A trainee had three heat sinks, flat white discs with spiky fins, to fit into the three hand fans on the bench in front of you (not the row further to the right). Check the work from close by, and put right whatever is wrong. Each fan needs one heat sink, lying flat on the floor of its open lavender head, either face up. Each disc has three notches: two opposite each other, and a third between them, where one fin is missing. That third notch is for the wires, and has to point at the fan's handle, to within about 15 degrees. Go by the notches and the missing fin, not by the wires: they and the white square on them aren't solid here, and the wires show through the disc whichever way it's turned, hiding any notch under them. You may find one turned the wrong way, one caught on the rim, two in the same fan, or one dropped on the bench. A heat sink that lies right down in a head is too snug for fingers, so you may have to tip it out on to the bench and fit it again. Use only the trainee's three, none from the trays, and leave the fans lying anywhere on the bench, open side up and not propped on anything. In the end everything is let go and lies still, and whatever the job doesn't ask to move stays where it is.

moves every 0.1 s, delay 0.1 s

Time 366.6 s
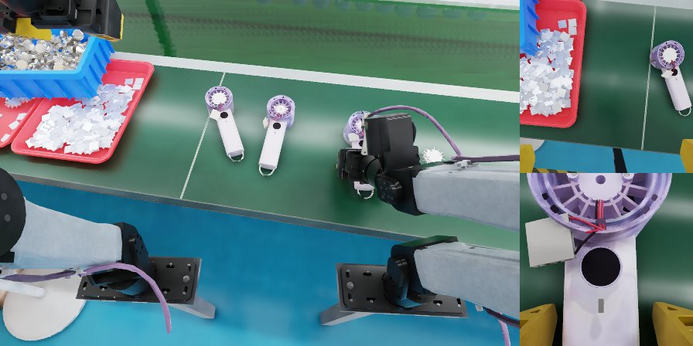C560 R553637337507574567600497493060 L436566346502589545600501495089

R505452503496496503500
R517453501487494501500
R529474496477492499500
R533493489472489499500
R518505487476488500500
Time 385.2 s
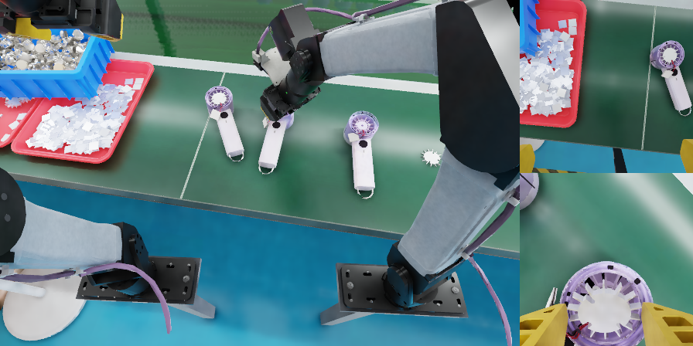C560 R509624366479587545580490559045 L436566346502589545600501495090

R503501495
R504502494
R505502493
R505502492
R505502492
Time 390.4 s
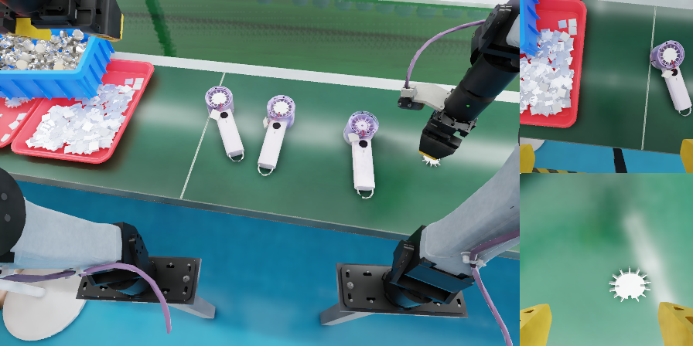C560 R585623336495600498558504581070 L436566346502589545600501495090

R520509511503496495500
R518508513504497495500
R517507514505498495500
R516508513505499496500
R516509512504499496500
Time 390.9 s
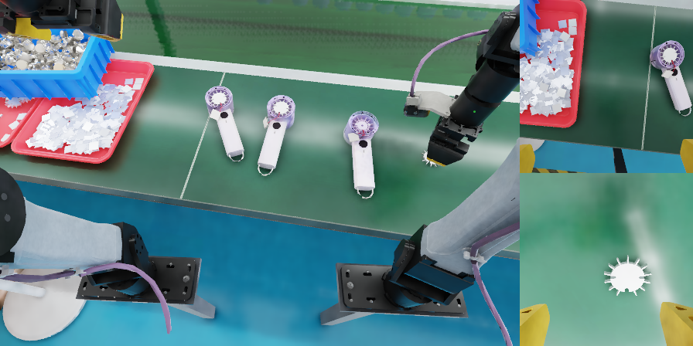C560 R589625335497600496555505583070 L436566346502589545600501495090

R515510511504499497500
R514510510504499497500
R511508510504499497500
R509506510504499497500
R507505511504499497500
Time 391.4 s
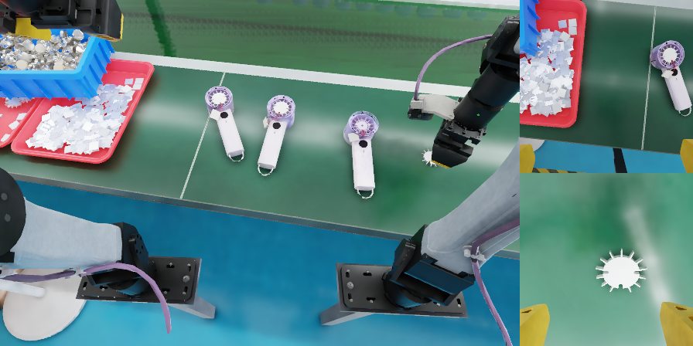C560 R592627335498600496555504584070 L436566346502589545600501495090

R507505510504500497500
R507505510504500497500
R506505510504500498500
R506504509503500498500
R504502507
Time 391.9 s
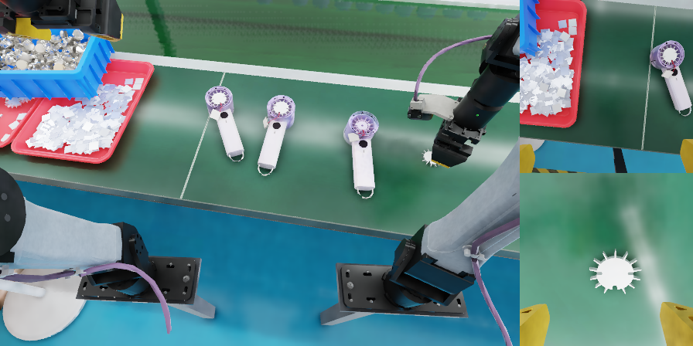C560 R593628337499600498554502584070 L436566346502589545600501495090

R503501504
R502499502
hold
hold
hold
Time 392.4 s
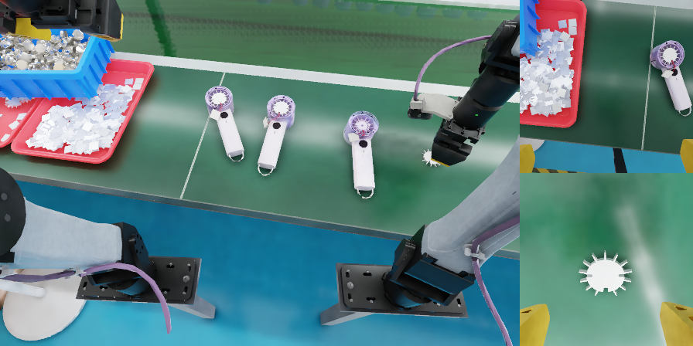C560 R594629338500600500554500584070 L436566346501589545600501495090

R499507501
R499513501
R499518501
R498516500
R498513501
R499511502
R498511502
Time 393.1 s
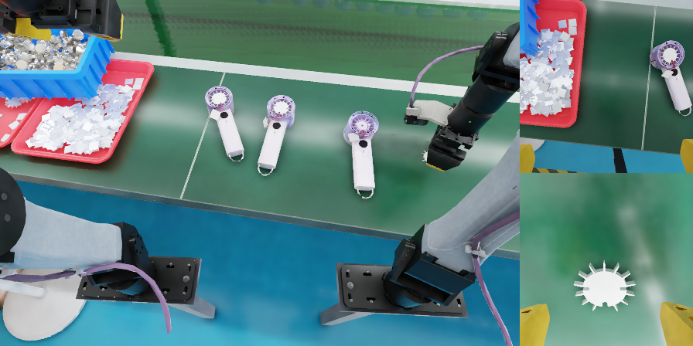C560 R594634338500600499554501584070 L436566346501589545600501495090

R498511501
R498510500
R498510500
R497509500
R497507500
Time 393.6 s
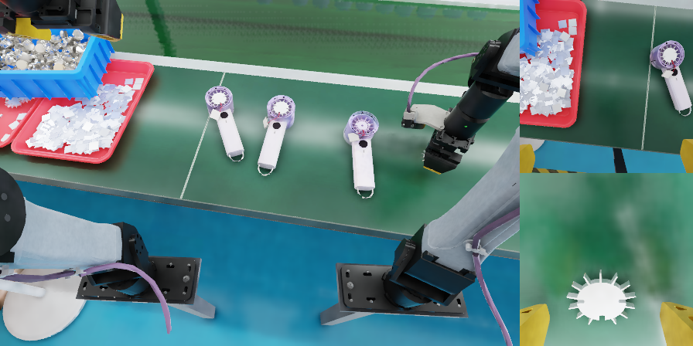C560 R594637338500600500554500584070 L436566346501589545600501495090

R497504499
R498503499
R497502499
R497502499
R497502498
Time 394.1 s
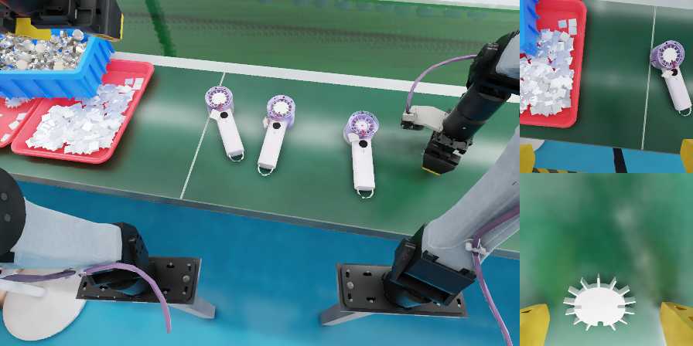C560 R594638338500600500554500584070 L436566346501589545600501495090

R499502499
hold
hold
hold
hold
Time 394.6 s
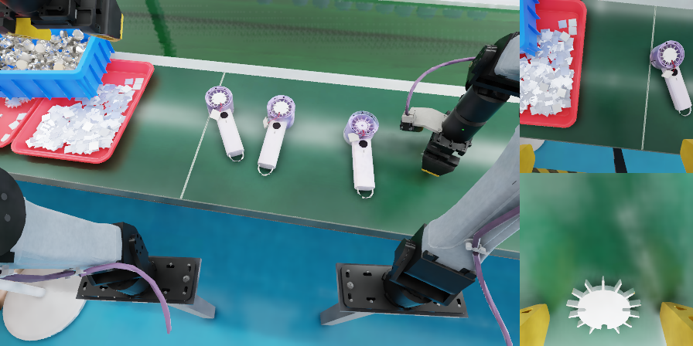C560 R594638338500600499554501584070 L436566346501589545600501495090

hold
R500499500500501500494
R500499500500501500494
R500499500500501500488
R500499500500501500488
R500499500500500500488
R500499500500500500488
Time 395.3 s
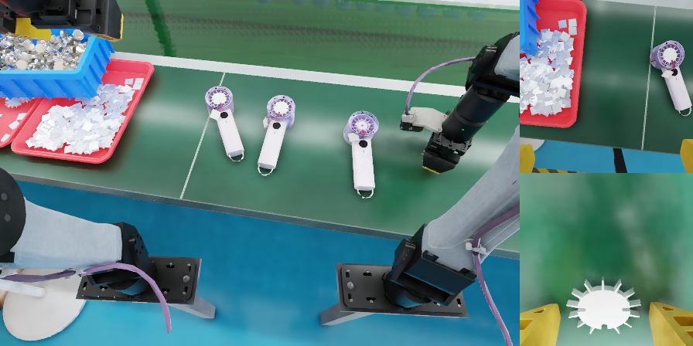C560 R594638338500600499555501584054 L436566346501589545600501495090

R500499500500500500488
R500499500500500500488
R500499500500500500488
R500499500500500500494
R500499500500500500494
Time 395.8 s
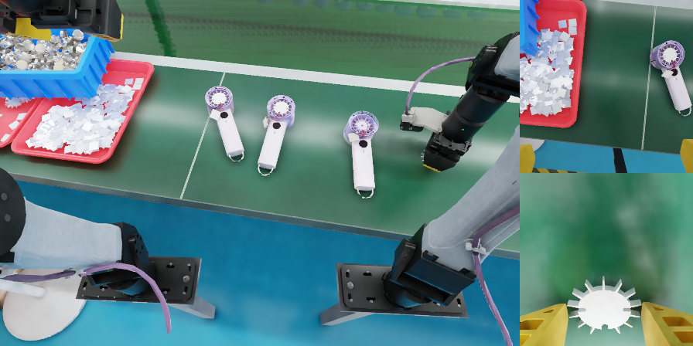C560 R594638338500600499555501584045 L436566346501589545600501495090

R495486502501502501494
R491472503503504501504
R487463505506511503500
R484455508511517504500
R479455511514522506500
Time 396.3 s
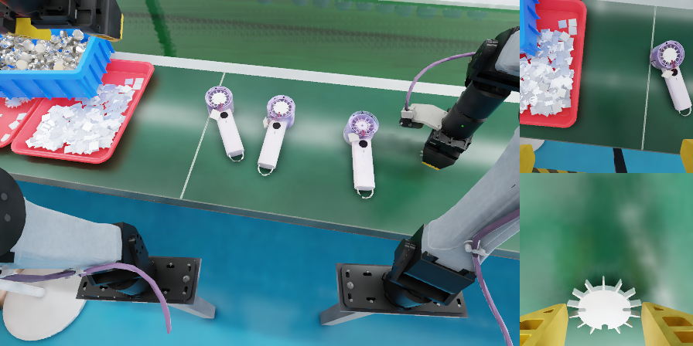C560 R592633338500600501561499579045 L436566346501589545600501495090

R473459512515525508500
R466467513515525510500
R462473512515526511500
R459481510515527511500
R460485513516527511500
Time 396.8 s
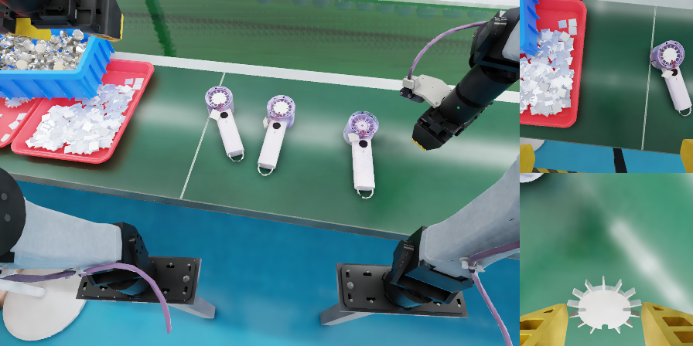C560 R581623340498599516582493557045 L436566346501589545600501495090

R462485518518528510500
R465484523519528510500
R466483525520529510500
R467482525521529509500
R478484521517522507500
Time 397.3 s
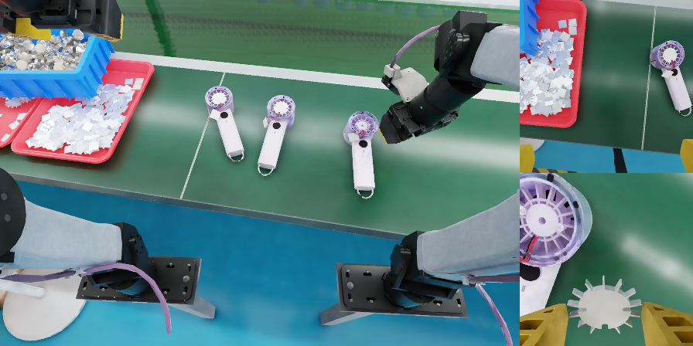C560 R566621344496595530596495529045 L436566346501589545600501495090

R483484520517521505500
R487484520516520504500
R486485519516519503500
R490484518514514503500
R494487517514513502500
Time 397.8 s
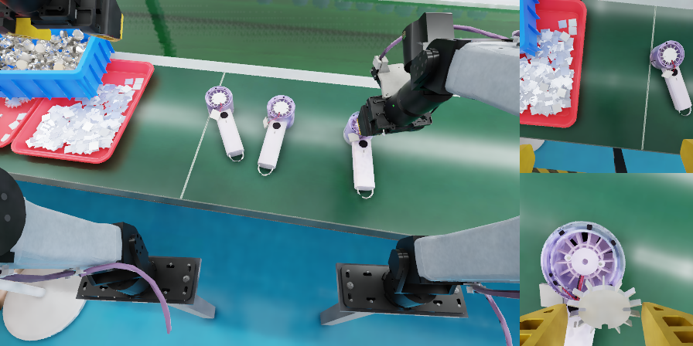C560 R558620347498592539600498509045 L436566346501589545600501495090

R496490516513511501500
R494492514512509501500
R494491515513509501500
R495491516513508501500
R495491515513508501500
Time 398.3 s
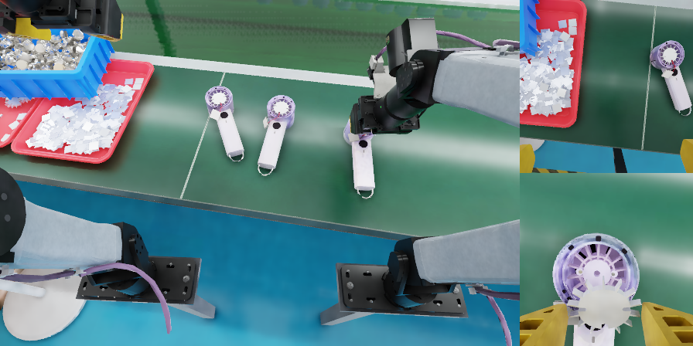C560 R556622348501591542600499500045 L436566346501589545600501495090

R496490516512507501500
R498488515511506501500
R500487514510504500500
R501488512509502500500
R500489511509501499500
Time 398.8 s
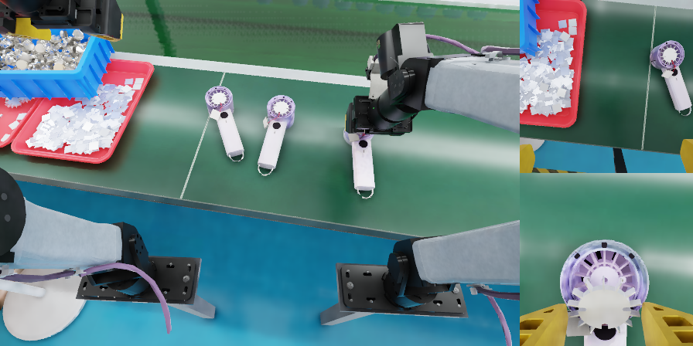C560 R554622349503589545600500493045 L436566346501589545600501495090

R500489511509501499500
R500489511508501500500
R500489510508501500500
R500490508506500500500
R500493505504500500500
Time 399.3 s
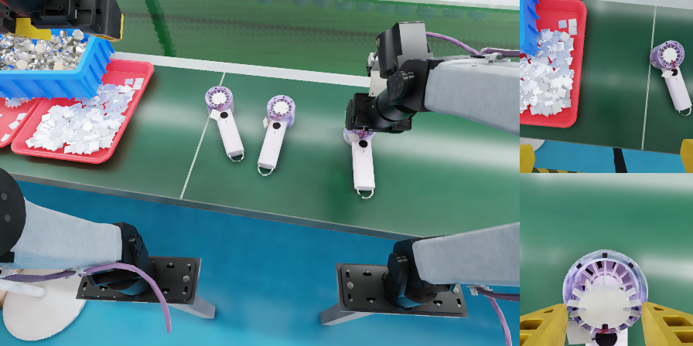C560 R554620351504586551600500492045 L436566346501589545600501495090

R500498501
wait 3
R500502500
R501503501
R501505502
R501508502
